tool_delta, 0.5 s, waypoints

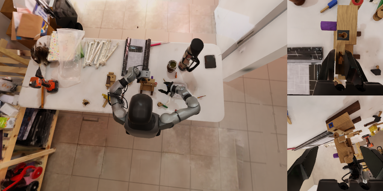R 143 938 282, -74 57 35, -58 -29 -76, 81. L 5 911 333, 50 86 -7, -14 0 -99, 14. Camera 1044, -1 98 21, 100 1 0

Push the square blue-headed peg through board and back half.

R500500500500500500501 L495501503499499500486
